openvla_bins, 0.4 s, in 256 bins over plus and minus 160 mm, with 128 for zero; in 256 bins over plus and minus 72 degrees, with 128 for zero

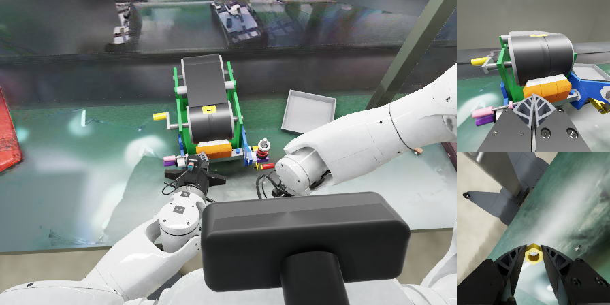R 159 145 861, 0 50 87, -64 -67 38, 27. L -70 9 847, 11 -57 82, 99 11 -5, 0. Camera 872, 0 -50 -87

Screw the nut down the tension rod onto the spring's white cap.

189 125 129 129 128 127 0 128 128 128 128 128 128 0
